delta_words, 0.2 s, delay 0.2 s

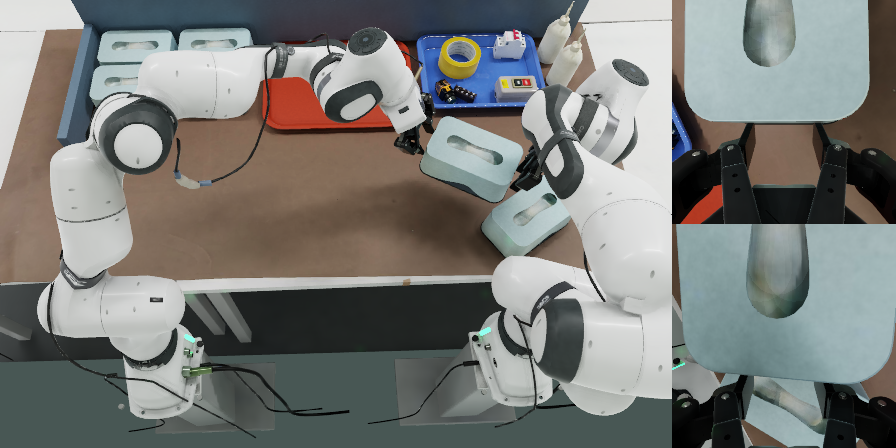R 403 1010 595, -25 97 -2, 44 13 89, 52. L 203 1014 697, 43 90 0, -46 22 -86, 54. Camera 1175, 0 90 43, 100 0 0

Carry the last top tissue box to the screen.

R left 69 up 2 away 26 ccw 3 tipleft 4 open 1 L left 17 up 7 near 26 tipnear 3 ccw 3 tipright 4 open 1
